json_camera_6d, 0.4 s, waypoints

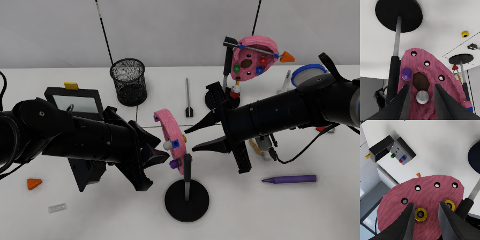R 28 33 564, -82 28 50, 37 93 8, 28. L -43 55 540, 64 18 75, -44 -70 56, 28. Camera 623, -1 -62 -78
{"right": {"position": [0.028, 0.033, 0.564], "rotation": [0.441, -0.244, 0.864, 0.366, 0.928, 0.075], "gripper": 0.028}, "left": {"position": [-0.043, 0.055, 0.540], "rotation": [-0.626, 0.688, 0.367, -0.445, -0.702, 0.557], "gripper": 0.028}}

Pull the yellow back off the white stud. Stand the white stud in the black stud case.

{"right": {"position": [0.026, 0.029, 0.564], "rotation": [0.442, -0.236, 0.865, 0.345, 0.935, 0.079], "gripper": 0.027}, "left": {"position": [-0.043, 0.055, 0.540], "rotation": [-0.626, 0.688, 0.368, -0.444, -0.702, 0.556], "gripper": 0.027}}
